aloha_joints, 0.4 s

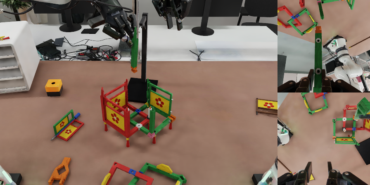R joints 35 -1 26 -82 -7 70 -78, 264 -124 533, 2 -23 -97, 68 71 -16, 32. L joints 8 -7 -50 -108 -55 96 -68, 250 15 481, -53 -54 -65, 65 -75 11, 16. Camera -502 0 817, 81 -1 -59, 0 -100 1
[0.146, -0.118, -0.881, -1.884, -0.956, 1.671, -1.185, 0.18, 0.603, -0.022, 0.460, -1.436, -0.127, 1.230, -1.362, 0.37]

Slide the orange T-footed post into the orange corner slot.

[0.146, -0.117, -0.881, -1.884, -0.956, 1.671, -1.186, 0.00, 0.670, -0.256, 0.507, -1.717, -0.248, 1.458, -1.564, 0.42]
